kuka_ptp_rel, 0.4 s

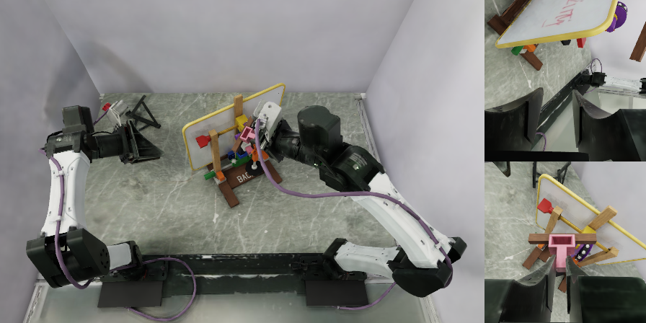R joints 45 65 83 -37 -7 -22, 234 -56 384, 57 75 -33, 82 -48 32, 12. L joints 13 72 71 -60 63 -3, 257 213 282, 43 -81 -39, -26 -53 81, 39. Camera -180 -11 963, 51 -2 -86, -1 -100 1

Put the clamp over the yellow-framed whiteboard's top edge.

R: PTP_REL {A1 -0.75, A2 3.30, A3 1.80, A4 3.32, A5 4.50, A6 6.16}
R: GRIP(0.0)
L: PTP_REL {A1 -2.77, A2 9.68, A3 4.37, A4 4.48, A5 -2.95, A6 -7.42}
L: GRIP(40.1)
